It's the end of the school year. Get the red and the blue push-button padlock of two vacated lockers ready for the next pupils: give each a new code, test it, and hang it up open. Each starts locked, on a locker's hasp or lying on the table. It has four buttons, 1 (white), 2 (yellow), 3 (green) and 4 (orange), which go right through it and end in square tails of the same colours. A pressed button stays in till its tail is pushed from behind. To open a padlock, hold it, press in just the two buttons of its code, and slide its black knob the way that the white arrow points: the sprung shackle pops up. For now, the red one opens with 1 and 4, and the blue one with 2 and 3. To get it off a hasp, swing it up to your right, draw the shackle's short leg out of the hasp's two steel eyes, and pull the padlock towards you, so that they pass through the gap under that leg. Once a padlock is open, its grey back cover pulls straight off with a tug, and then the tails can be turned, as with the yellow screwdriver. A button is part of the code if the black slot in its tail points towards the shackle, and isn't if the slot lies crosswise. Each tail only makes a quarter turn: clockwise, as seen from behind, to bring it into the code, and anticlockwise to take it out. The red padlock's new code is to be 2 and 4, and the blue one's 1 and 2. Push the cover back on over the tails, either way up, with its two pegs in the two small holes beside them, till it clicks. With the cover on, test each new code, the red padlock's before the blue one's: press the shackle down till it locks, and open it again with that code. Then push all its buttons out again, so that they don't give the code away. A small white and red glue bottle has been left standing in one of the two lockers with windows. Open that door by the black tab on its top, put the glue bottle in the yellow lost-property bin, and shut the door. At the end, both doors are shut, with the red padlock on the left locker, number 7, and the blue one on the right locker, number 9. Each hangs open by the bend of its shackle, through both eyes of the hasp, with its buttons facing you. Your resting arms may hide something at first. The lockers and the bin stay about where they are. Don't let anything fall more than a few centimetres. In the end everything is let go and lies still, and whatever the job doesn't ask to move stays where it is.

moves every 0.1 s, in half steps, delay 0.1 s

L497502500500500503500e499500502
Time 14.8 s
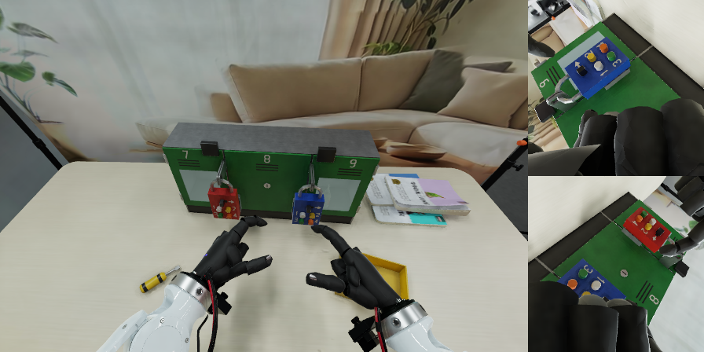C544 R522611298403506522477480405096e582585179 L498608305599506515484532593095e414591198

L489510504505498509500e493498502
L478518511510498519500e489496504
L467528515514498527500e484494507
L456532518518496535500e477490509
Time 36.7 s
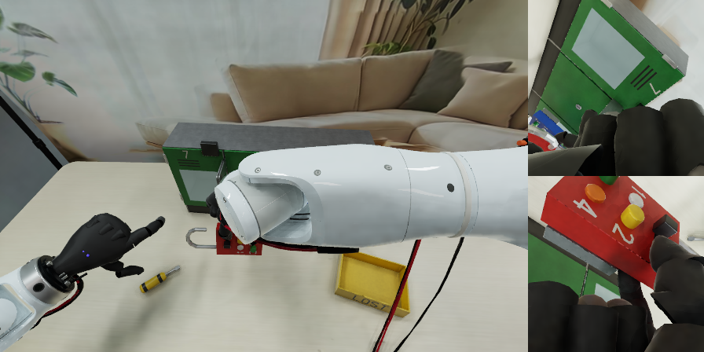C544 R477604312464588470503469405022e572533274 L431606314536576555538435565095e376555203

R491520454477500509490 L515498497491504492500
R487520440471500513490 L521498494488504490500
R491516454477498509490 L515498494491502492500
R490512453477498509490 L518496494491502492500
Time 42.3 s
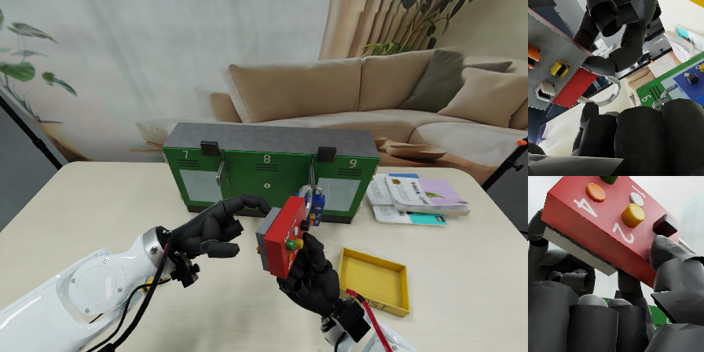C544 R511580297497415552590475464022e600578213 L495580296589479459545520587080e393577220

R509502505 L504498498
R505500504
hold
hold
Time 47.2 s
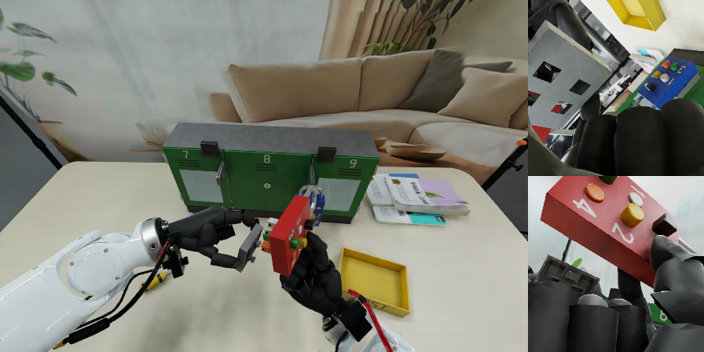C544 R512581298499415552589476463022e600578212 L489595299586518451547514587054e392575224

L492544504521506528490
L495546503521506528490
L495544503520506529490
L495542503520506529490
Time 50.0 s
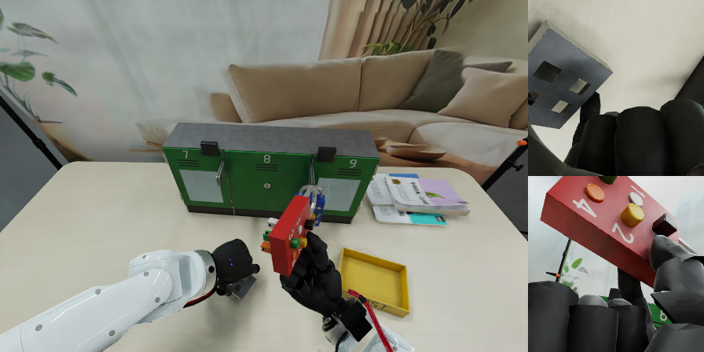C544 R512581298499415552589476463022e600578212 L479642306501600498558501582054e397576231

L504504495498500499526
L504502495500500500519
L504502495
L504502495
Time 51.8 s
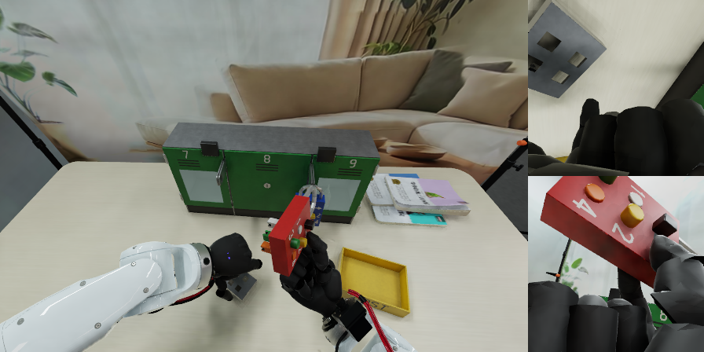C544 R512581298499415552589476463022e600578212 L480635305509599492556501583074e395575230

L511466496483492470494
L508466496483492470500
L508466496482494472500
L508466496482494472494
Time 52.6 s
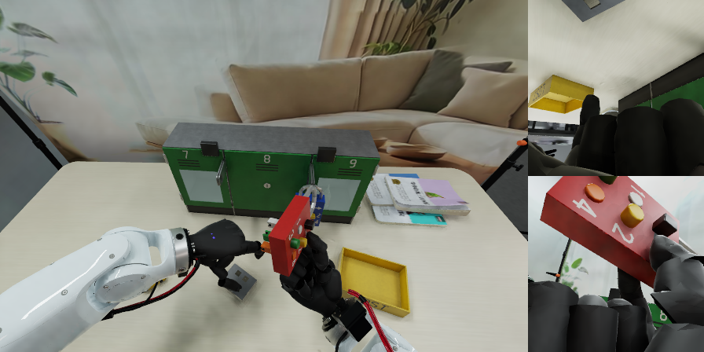C544 R512581298499415552589476463022e600578212 L486620302552580470549501587064e393574227

L507464498482494472494
L507462498482494472495
L508462499483492470500
L510462498483492470500
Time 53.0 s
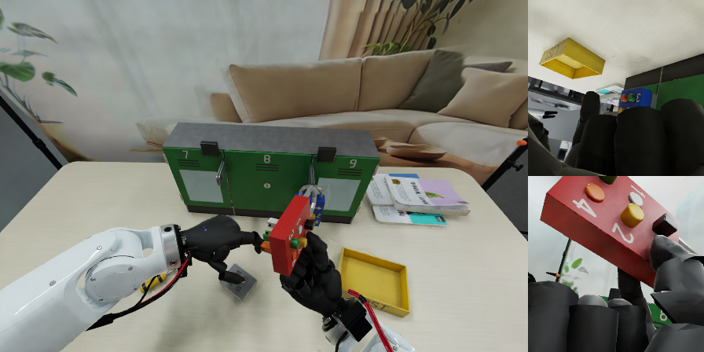C544 R512581298499415552589476463022e600578212 L489612301569562463545503589056e393575225

L510462498481494469500
L508460499481494469494
L506462499482492472494
L506460499483492470500
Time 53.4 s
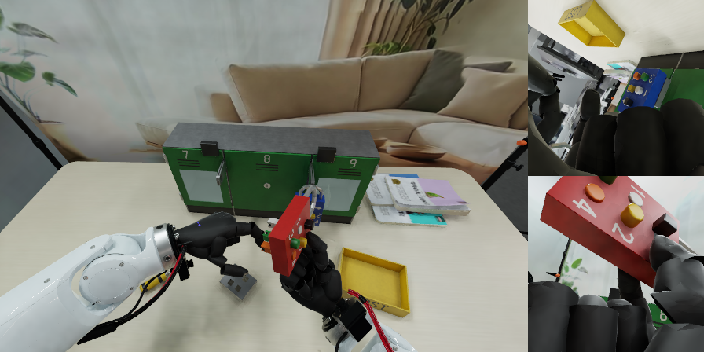C544 R512581298499415552589476463022e600578212 L491604300582540460541506591050e394576223

L508458499481492469500
L506458499481494469494
L506460499483494470494
L504460501483492470500
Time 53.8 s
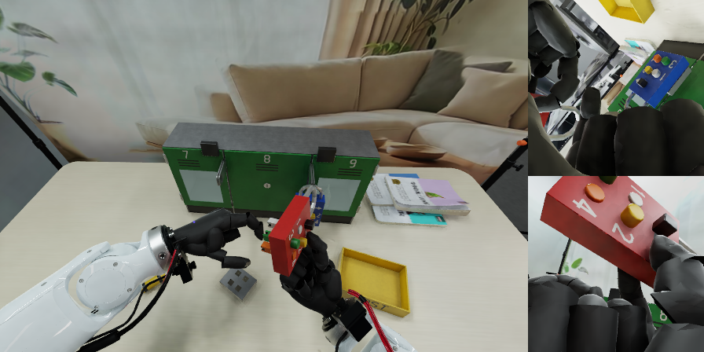C544 R512581298499415552589476463022e600578212 L492596300591515460539510592044e395578221

L504458501481492469500
L504458501481494469494
L504458501483494470494
L503458500483492470500
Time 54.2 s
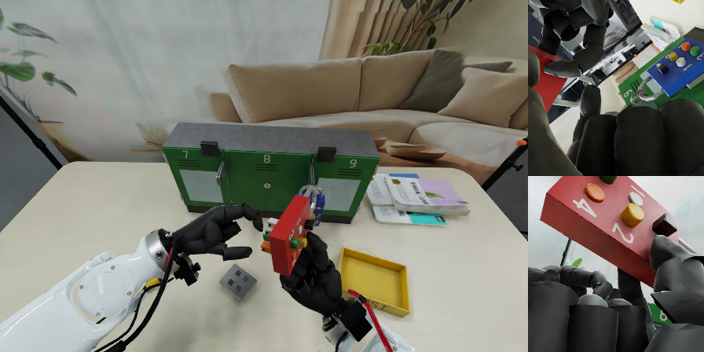C544 R512581298499415552589476463022e600578212 L494588300593489465537515592037e397580218

L502458501483492470500
L502458501481494469495
L500458503481494469495
L500458503483492470495
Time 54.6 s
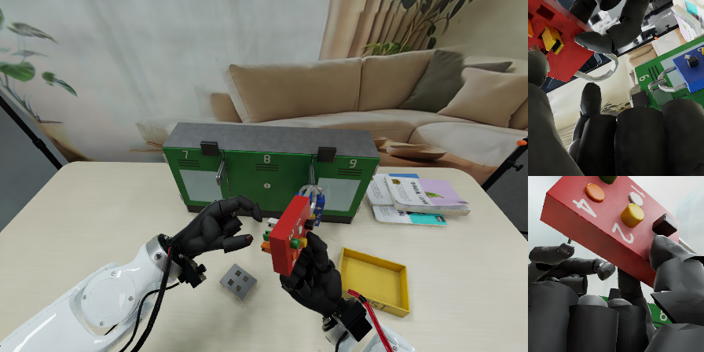C544 R512581298499415552589476463022e600578212 L494579300589464473536519591032e399583215

L500458503483492470500
L500474500490496481500
L498492499
L496498502
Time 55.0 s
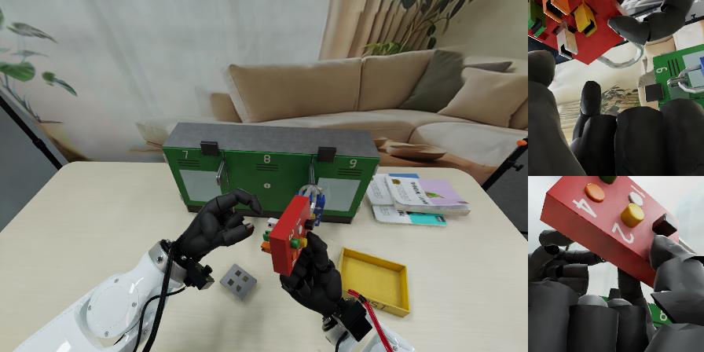C544 R512581298499415552589476463022e600578212 L494573300583448480536523591027e401585212

L497496503
L499496502
L499496502
L499496502
L499496502
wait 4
L518492494502502501492
L537484484503502500492
L535484482
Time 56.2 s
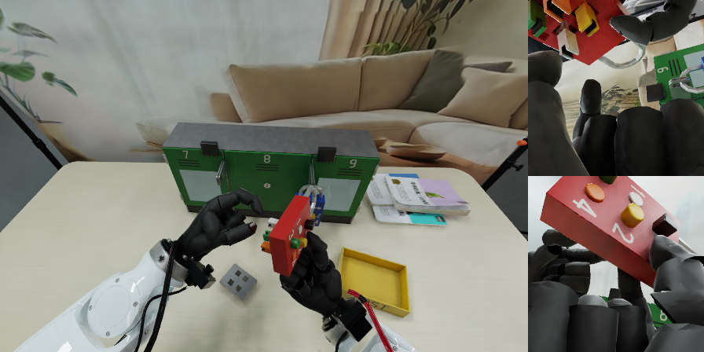C544 R512581298499415552589476463022e600578212 L496572300583448480536522591020e402585212

L521494487
L509502495
L505502497
L503502497500500500493
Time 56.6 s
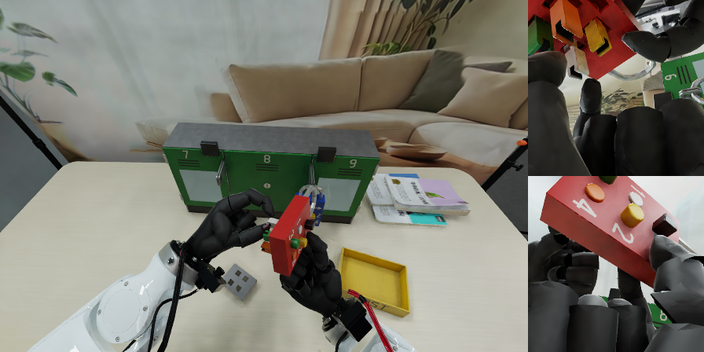C544 R512581298499415552589476463022e600578212 L500570298582447479536521591018e404586212

L503502497500500500493
hold
hold
hold
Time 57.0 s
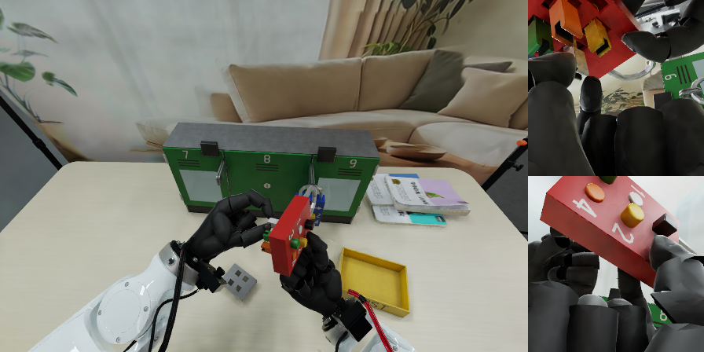C544 R512581298499415552589476463022e600578212 L500570298583447479536521591010e404586212

hold
L500500500500500500491
L500500500500500500491
L500500500500500500495
hold
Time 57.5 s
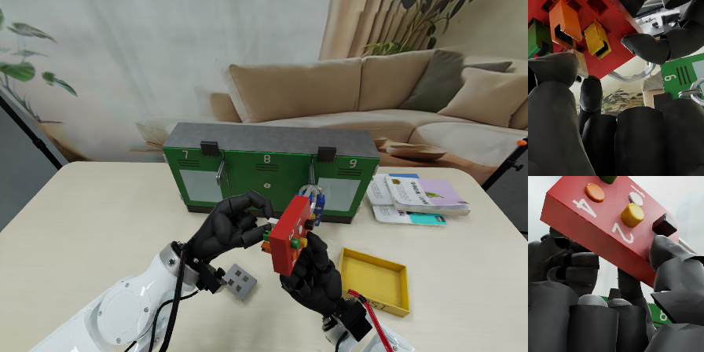C544 R512581298499415552589476463022e600578213 L500570298582447479536521591008e403586212

hold
R496500502509498492490 L494502498486506504496
R493498502518496484490 L488504495472510508496
R490496502522496482490 L484504494470512511496
R490494502522496482490 L485504496471514510496
R492494504522496482490 L485504496471514510496
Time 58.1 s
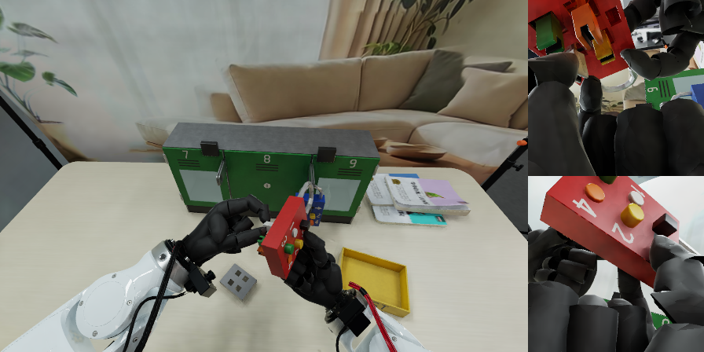C544 R511580298488410541587471461022e600577215 L498571297584448483541540582008e398582212

R492492504525496482490 L485504496471514513496
R490492502525498482490 L484504497471516513496
R490492502524498483490 L484504497473516511496
R490492502522498482490 L484504497474516512496
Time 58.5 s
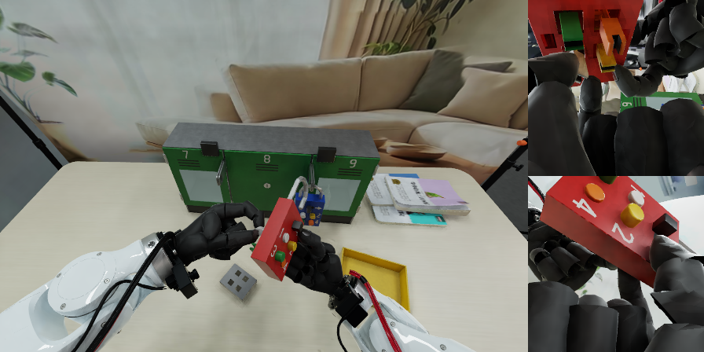C544 R509579298475406524584466458022e600576219 L496573296586450485546560565008e392577213

R490492502522496482490 L484504497473516514496
R490490502524496483490 L484504497473516514496
R489490504524498483490 L484504497474516515496
R487490503522498482490 L483504499474518515496
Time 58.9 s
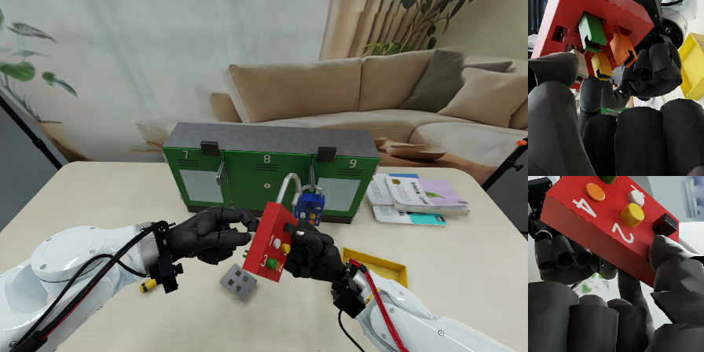C544 R506578298462408507581463454022e600575223 L493574294588455484547576545008e389573217

R489490501522498482490 L483506499474518515496
R496494502513500490490 L490504502488510508514
R501496506 L495500503497502503514
R502500504 L498500499499500502507
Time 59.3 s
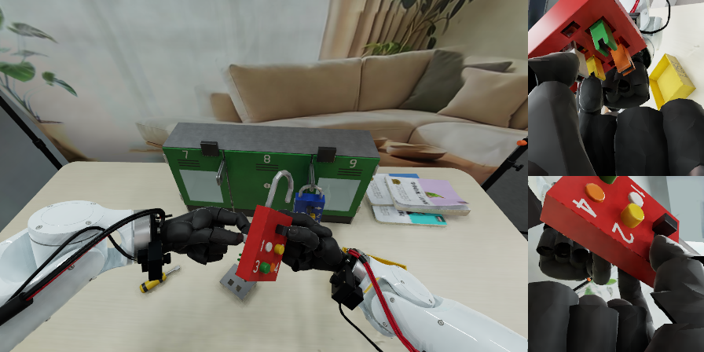C544 R504576298454412496578461451022e601574225 L491575294590460481544584531011e387570222

L499500502
hold
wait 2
L491502505
L485506509
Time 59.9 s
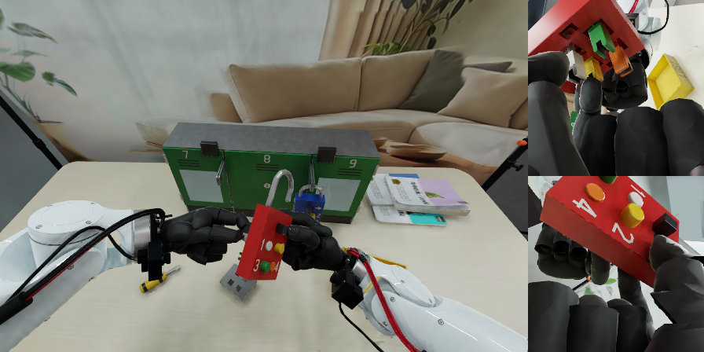C544 R504576298453412496578461451022e601573225 L490575294590460482544585530016e387570222

L483506512
L484504513
L485504511
L485504511
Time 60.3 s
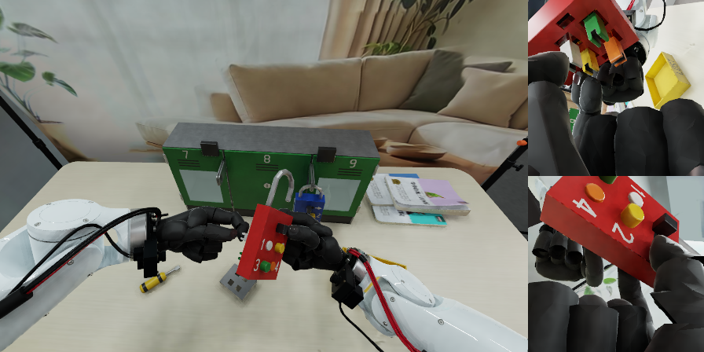C544 R504576298453412496578461451022e601573225 L488576295590460481544585530016e387569222

L487504510
L491502508
L493500505
L496498502
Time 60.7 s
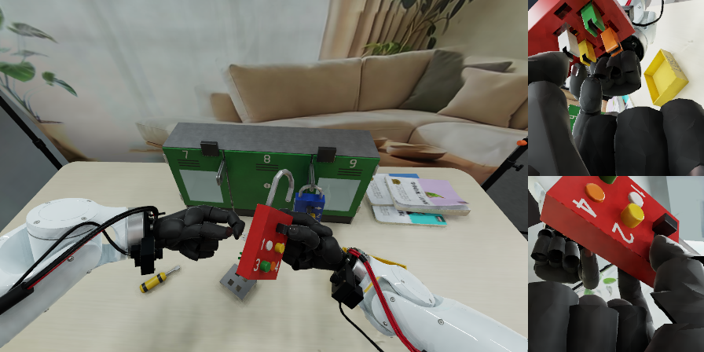C544 R504576298453412496578461451022e601573225 L486577297590460482544585530016e387569222

L497498503
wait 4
L510492500505496494483
L522484502510494488483
L524486493505498491500
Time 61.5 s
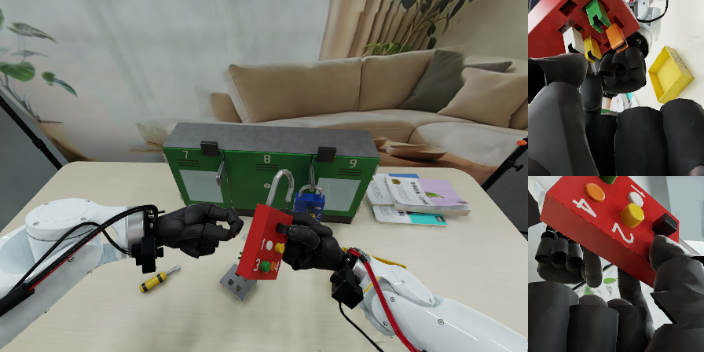C544 R504576298453412496578461450022e601573225 L486576298590459482544584532001e387569222

L519490490
L519492487
L520492485
L497502500
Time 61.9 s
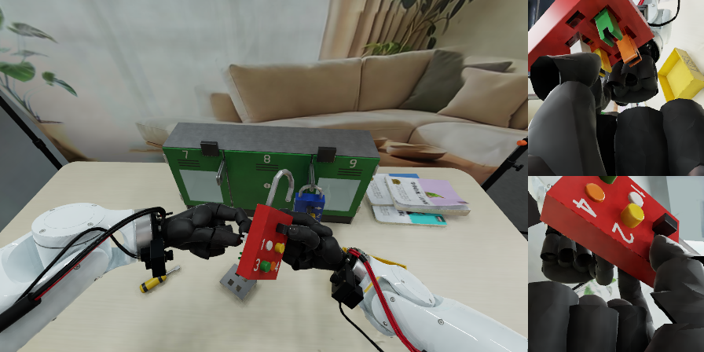C544 R504576298453412496578461450022e601573225 L491574296588457482547581535000e389572222

L476512514
L481528508
L496538492
L507544479
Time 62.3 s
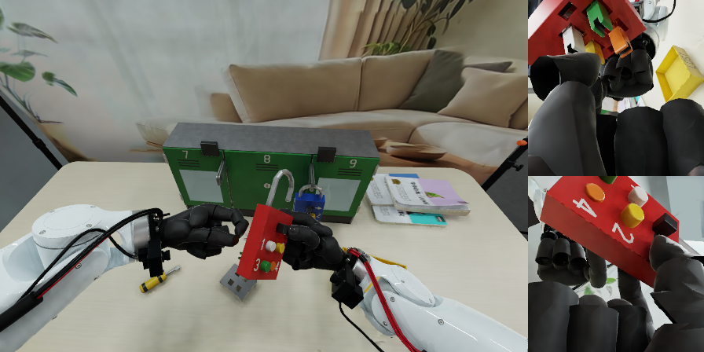C544 R504576298453412496578461450022e601573225 L489577297588456482547581535000e388572221

L508544478
L511524480
L516504484
L520492485
